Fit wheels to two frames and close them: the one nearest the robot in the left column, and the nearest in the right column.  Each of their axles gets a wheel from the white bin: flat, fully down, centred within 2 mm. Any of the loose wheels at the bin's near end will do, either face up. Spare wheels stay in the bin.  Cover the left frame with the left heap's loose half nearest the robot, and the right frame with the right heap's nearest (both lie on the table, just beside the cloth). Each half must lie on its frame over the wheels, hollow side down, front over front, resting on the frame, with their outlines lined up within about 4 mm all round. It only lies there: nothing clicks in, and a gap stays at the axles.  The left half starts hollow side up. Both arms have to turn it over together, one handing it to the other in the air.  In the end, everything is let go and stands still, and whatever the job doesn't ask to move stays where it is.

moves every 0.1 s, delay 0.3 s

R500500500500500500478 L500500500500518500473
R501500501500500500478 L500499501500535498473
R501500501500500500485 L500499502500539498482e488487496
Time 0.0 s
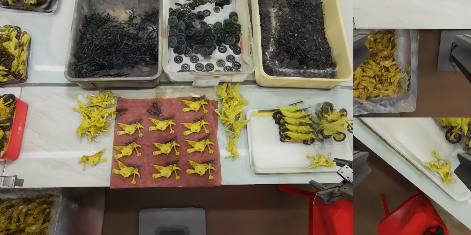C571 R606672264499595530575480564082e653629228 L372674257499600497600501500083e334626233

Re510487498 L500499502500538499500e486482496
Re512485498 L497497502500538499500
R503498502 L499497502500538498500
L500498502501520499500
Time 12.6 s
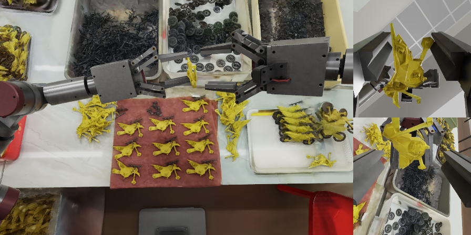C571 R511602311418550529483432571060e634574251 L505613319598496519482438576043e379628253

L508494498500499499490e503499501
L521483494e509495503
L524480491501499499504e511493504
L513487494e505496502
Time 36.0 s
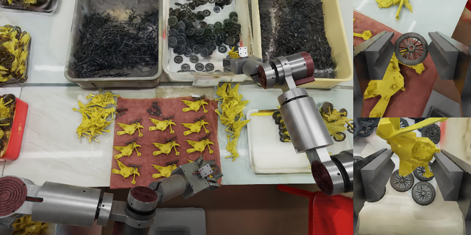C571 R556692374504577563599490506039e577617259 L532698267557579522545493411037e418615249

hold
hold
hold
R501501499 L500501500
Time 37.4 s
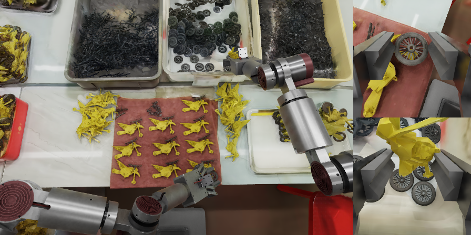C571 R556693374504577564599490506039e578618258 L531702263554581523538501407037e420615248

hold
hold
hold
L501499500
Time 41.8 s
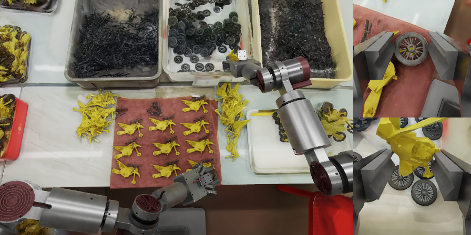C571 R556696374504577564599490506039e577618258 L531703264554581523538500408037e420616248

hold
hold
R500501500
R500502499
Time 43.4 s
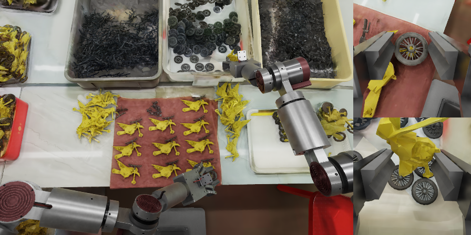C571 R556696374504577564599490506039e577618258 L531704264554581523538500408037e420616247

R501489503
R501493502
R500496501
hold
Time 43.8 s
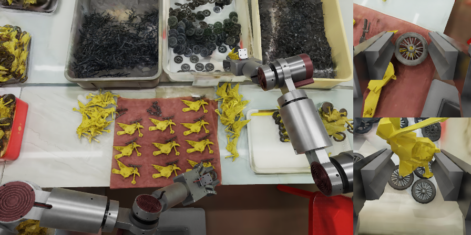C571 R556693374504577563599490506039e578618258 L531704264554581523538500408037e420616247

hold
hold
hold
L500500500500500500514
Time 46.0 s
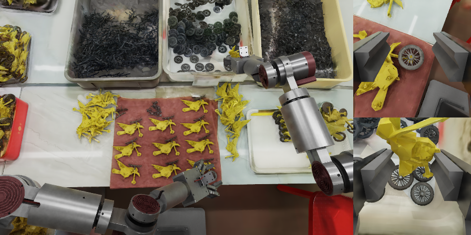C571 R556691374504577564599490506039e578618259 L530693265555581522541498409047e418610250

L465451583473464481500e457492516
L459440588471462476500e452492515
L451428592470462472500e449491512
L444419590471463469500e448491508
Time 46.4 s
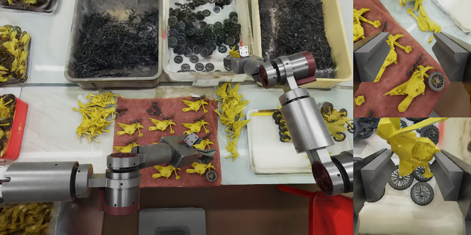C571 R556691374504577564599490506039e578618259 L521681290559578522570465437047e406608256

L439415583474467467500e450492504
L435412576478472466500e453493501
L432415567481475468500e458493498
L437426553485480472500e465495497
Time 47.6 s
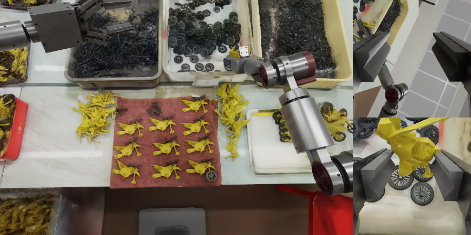C571 R556691374504577564599490506039e578618259 L470612355584528546507409542047e367602259

R479499496499503510490e497500499
R459495491496504518490e494500499
R441488487494505527490e492500499
R425478485493506534490e491502498
R418466483491506538490e490501497
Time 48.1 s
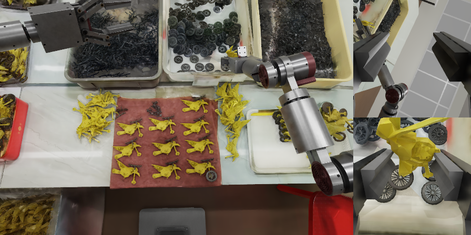C571 R551690373498578562600500503039e578618258 L470612355584528546507409542047e367602259

R414450483490506542490e489501497
R418434484490505544490e490503497
R428422485490504545490e490504496
R444416487491502542490e491503496
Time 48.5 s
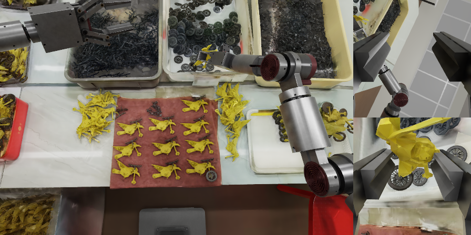C571 R524681368468577556590542493039e574618258 L470612355584528546507409542047e367602259

R460414489492501539490e492502497
R474416491494501535490e492502497
R487428493495500529490e494502497
R495449495497500521490e496501499
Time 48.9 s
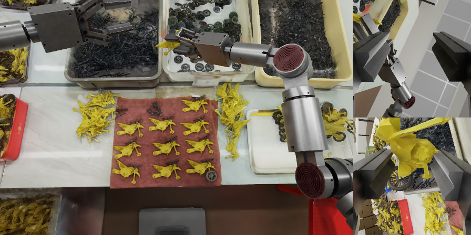C571 R492645361426546548540589477039e570619256 L470612355584528546507409542047e367602259

R499468498498500513490e497501499
R499489498499499505490e499499500
R500498499
hold
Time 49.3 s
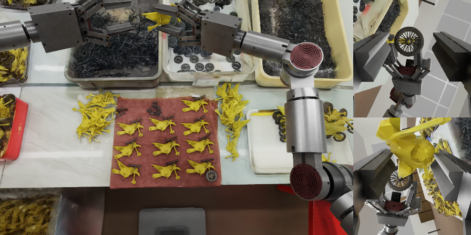C571 R487618359414518547504596471039e568620256 L470612355584528546507409542047e367602259

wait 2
L505499502e506497502
L516499506e518493504
L519498506e521492504
L512498502e512495502
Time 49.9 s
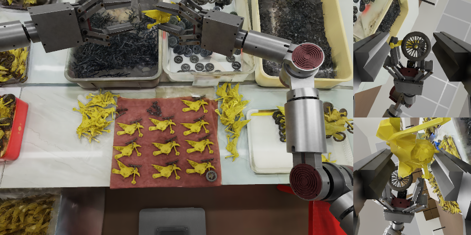C571 R487617358413516546502595470039e568620255 L470612355584528546507409542047e367602259

L504498500
hold
hold
hold
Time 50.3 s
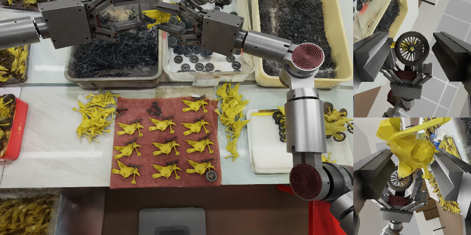C571 R487617358413516546502595470039e568620255 L475612357584528546507409542047e373600260

hold
L500500500500500500485
L501500499500500500485
L501500499500500500491
L500500500500500500495
R501500500 L499500500500500500495
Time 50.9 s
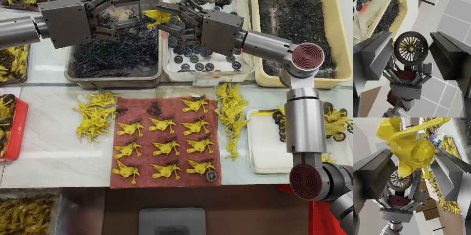C571 R487617358413516546502595470039e568620255 L475611357584528546507409541039e373599260

R502500500 L498500499500500500495
R502501501 L498500500500500500505
R502500501 L498500500
R503500501 L498500499
R503501500 L497500499
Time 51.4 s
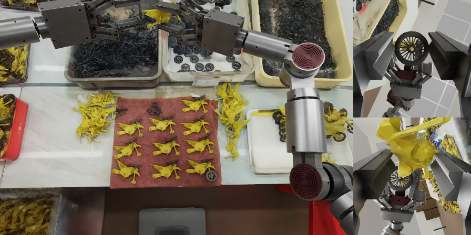C571 R487616358413516546501595470039e568620256 L475611357584528546507409541037e373599260

R503501501 L497500500
R503501501 L497500500
R503500501 L497500500
R503500501 L497500500
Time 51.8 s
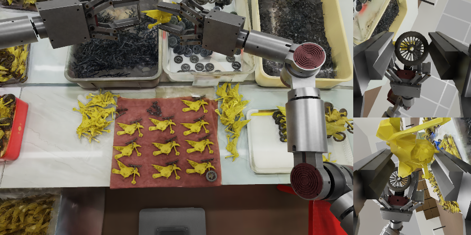C571 R488616358413516546502595470039e568620256 L474611357584527546507409541037e372599260

R503500501 L498499500
hold
hold
hold
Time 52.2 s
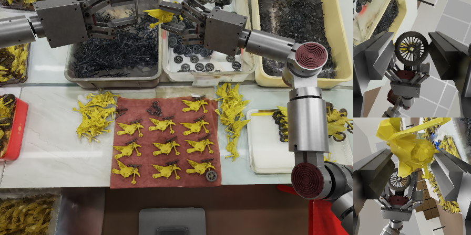C571 R489616358413516546502595470039e569620256 L473610357584527547507409541037e371599260

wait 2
R500508501501501497490e500502499
R500529504503501489490e501502499
R503556508505502478490e503502500
R511576512508502469490e505502500
R524589515511500462490e506502501
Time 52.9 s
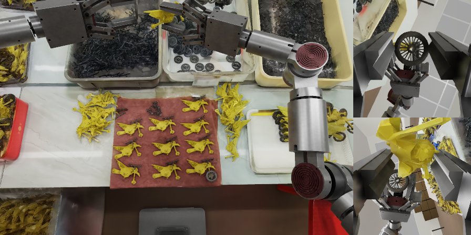C571 R489619359414518547505596471039e569620256 L473611357584527547507409541037e371599260

R540596517513499456490e507502501
R554590518516497454490e508504500
R564579520517494452490e509504500
R567562520516492454490e509501501
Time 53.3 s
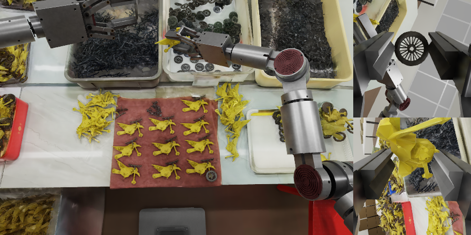C571 R494648363428546552543588482039e571621256 L473611357584527547507409541037e371599260

R566548518515490457490e509503500
R555530515513491465490e508504500
R542518512509493474490e507503500
R525510507505495484490e503500501
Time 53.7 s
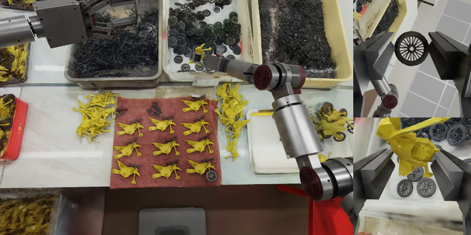C571 R522685372468570563594534509039e574622256 L473611357584527547507409541037e371599260

R509503503502498494490e502500500
R502500501
hold
hold
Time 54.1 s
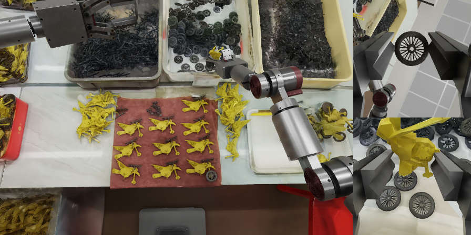C571 R537692376485570570598501520039e577623256 L473611357584527547507409541037e371599260

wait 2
L509510492501503504500e504500501
L534536471504510514500e515501502
L561569442508519525500e529502503
L575597414513527535500e542504502
L569612397517534541500e552506499
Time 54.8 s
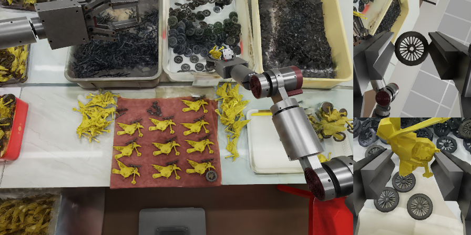C571 R537692377485570570598500521039e577623256 L473612356584528546509409541037e371599260

L553617389522539543500e560506494
L528568431513524525500e537504495
L516560437514525523500e537504492
L510580419523536533500e550506486
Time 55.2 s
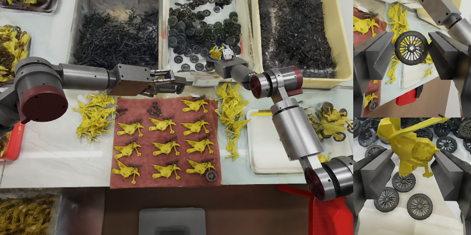C571 R537692377485570570598500521039e577623256 L503655319571567521568427503037e390601260

L508576413525541532500e554508481
L503557431523537526500e545507480
L501537451518527518500e534505483
L501521471511517510500e520503489
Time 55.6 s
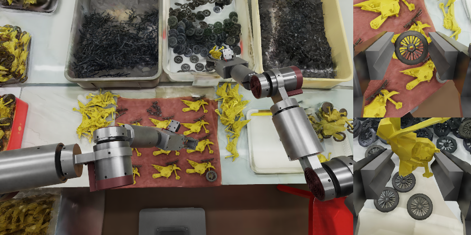C571 R537692377485570570598500521039e577623256 L509687287544588516581468452037e408603256

L501507488504507503500e507501496
L500501498
hold
hold
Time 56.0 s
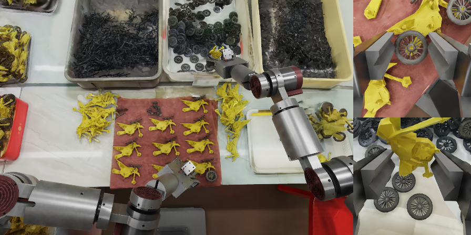C571 R537692377485570570598500521039e577623256 L510701269530593523563499422037e420605250

hold
R500501500 L500501500
R501502500
R501502500 L500502500
R501503500 L500502500
R500503500 L500502500
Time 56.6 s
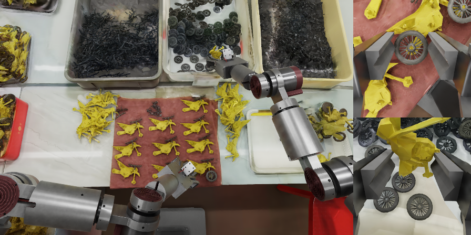C571 R537692377485570570598500521039e577623256 L510701269530592523562500422037e421605250

R501503500 L500502500
R500502499 L500502499
R500502499 L500502499
R501503500 L500502500
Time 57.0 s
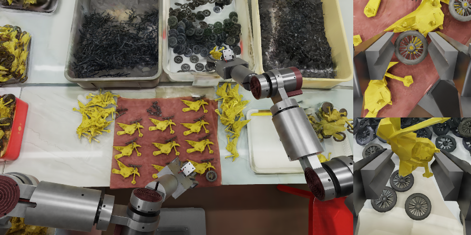C571 R538693377486570570598499521039e577623256 L509701269530593523562500422037e421605250

R501503500 L500502500
R500502500
hold
hold
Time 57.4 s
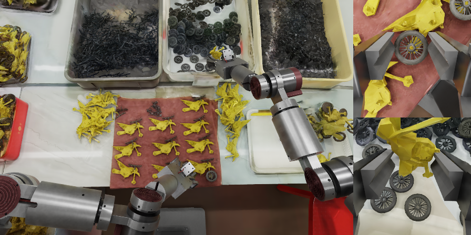C571 R538693377486569571598499521039e577623256 L509702269530593523562500422037e421606250

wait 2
R500501499 L500501500
R500502499 L501501500
R501503499
R500502499
hold
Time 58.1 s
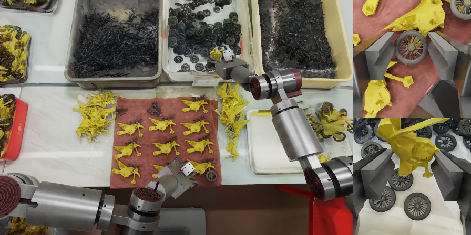C571 R538694377486570570598499521039e577624256 L509703269530593523562500422037e421606250

hold
hold
hold
L501500499
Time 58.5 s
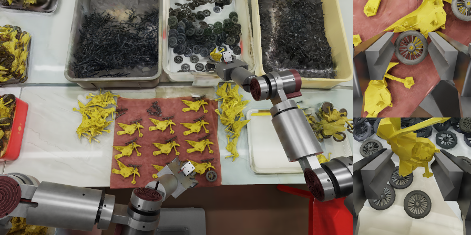C571 R538695376486570570598499521039e577624256 L509703269530593524563500422037e421606250

L501500498
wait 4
R500501500 L500501500
R500502500
R500502500 L500502499
R500502500 L500502500
R500502500 L500502500
R499503500
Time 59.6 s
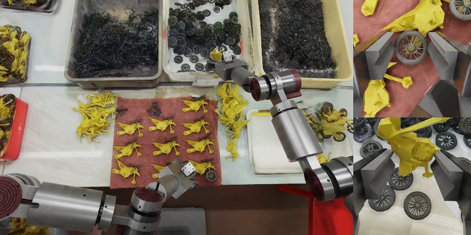C571 R538695377486569571598499521039e577624256 L510703269530593523562500422037e421606250

R499503500 L500502500
hold
R500502499 L500502500
R500503499 L500502500
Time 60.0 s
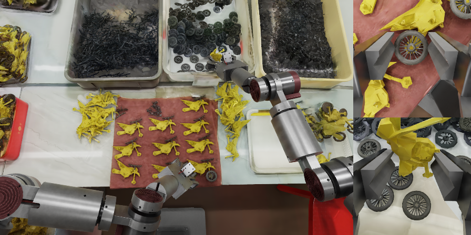C571 R538696377486569571598499520039e577624256 L510704269530593523562500422037e421607250

R500503499 L500502500
R500502499 L500502500
hold
hold
